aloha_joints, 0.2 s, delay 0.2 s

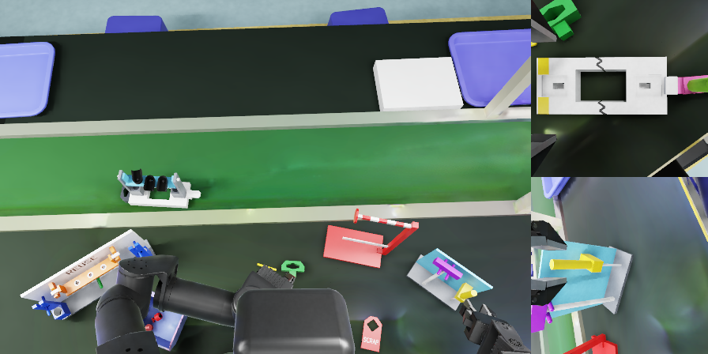R joints 110 -45 -59 -142 95 -9 25, 171 -473 180, 56 -18 -81, 30 95 0, 34. L joints -43 26 -104 -123 -39 67 -73, 205 9 48, -4 -6 -100, -82 57 0, 98. Camera 76 23 1252, 38 2 -92, 1 -100 -2
[-0.755, 0.458, -1.811, -2.139, -0.685, 1.171, -1.276, 0.92, 1.916, -0.790, -1.030, -2.475, 1.652, -0.156, 0.431, 0.31]

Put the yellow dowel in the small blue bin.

[-0.752, 0.477, -1.783, -2.151, -0.676, 1.157, -1.280, 0.92, 1.916, -0.790, -1.030, -2.475, 1.652, -0.156, 0.431, 0.32]
